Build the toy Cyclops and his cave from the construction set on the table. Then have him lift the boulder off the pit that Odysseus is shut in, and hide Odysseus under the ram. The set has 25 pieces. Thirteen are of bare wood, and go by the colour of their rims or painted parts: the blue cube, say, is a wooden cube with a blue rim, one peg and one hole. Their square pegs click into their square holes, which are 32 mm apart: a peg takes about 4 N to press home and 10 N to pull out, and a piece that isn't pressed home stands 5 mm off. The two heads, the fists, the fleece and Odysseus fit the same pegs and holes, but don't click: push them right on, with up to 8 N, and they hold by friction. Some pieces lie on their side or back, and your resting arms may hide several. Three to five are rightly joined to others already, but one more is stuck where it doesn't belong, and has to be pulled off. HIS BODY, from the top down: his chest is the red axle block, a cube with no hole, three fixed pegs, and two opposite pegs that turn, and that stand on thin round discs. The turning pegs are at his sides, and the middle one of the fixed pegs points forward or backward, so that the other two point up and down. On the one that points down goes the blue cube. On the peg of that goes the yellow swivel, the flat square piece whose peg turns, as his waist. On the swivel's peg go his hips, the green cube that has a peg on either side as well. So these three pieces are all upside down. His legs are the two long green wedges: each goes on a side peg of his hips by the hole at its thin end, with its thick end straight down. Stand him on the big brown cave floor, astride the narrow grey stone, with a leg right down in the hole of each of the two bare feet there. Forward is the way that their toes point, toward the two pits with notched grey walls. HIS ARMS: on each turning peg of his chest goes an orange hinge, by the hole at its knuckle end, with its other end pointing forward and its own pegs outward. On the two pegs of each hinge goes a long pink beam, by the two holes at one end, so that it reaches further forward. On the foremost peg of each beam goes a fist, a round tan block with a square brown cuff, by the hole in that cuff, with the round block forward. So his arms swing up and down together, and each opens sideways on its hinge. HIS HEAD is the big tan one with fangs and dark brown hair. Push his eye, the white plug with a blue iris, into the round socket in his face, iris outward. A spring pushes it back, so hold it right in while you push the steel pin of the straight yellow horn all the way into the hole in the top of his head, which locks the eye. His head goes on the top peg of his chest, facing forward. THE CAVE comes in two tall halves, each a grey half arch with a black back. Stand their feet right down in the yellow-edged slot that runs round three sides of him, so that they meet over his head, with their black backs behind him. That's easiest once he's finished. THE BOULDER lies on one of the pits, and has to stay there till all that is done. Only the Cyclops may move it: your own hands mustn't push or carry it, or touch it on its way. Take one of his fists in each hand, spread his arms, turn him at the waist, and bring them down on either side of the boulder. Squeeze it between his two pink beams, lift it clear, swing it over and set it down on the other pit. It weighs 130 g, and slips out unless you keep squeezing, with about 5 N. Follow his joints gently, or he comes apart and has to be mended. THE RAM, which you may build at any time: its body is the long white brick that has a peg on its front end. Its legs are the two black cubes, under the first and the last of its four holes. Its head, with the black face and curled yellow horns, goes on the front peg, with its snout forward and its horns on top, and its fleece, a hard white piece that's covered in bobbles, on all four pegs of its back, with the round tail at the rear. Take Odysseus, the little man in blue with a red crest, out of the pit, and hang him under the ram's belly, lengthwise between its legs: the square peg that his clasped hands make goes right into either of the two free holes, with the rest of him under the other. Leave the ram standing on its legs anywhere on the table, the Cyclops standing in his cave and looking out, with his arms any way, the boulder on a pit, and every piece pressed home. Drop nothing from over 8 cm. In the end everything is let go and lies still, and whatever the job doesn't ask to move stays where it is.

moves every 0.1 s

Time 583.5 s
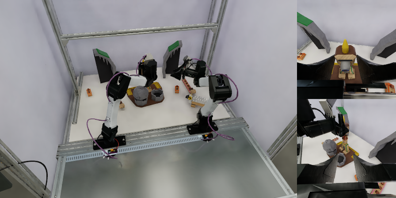C543 R540689519408496538538500593049 L488688540464501593593499536072

hold
hold
hold
hold
hold
hold
hold
L501499500
L502499500
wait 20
L498500500
L496500501
L496500501
L496501501
L496501500
L497501500
L497501500
L497501500
L496501500
L496501500
L497501500
L498501500
L498501500
L498501500
L498501500
L498501500
L498501500
L498501499
L498501500
L498501499
L498501499
L498501499
L498501500
L498501499
L498501499
L498501500
L498501499
L498501499
L498501500
L498501500
L498501499
L498501499
L498501499
L498501499
L498501499
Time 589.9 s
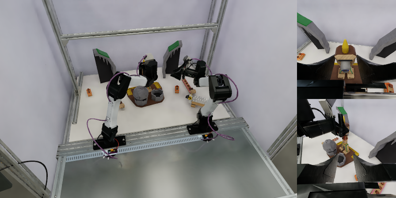C543 R540689519408496538538500593049 L489688540464501593593499536072

L498501500
hold
L499498500
L499498500
L498498500
L498498500
L498498500
L498498500
L498498500
L498498500
